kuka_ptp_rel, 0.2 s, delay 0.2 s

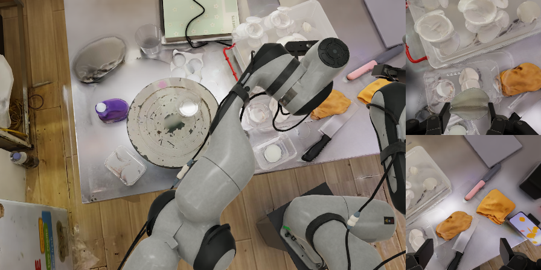R joints -31 -49 -21 -153 -18 124 4, 234 -624 351, 24 -24 -94, -71 -71 0, 89. L joints -56 61 -27 -35 28 99 -46, 359 -434 217, 11 -8 -99, -44 -90 2, 56. Camera 143 -4 1302, 20 -11 -97, -47 -88 0

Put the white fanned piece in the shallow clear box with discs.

R: GRIP(89.6)
L: PTP_REL {A1 -0.14, A2 0.85, A3 0.77, A4 -0.91, A5 -0.07, A6 1.36, A7 -1.52}
L: GRIP(54.2)
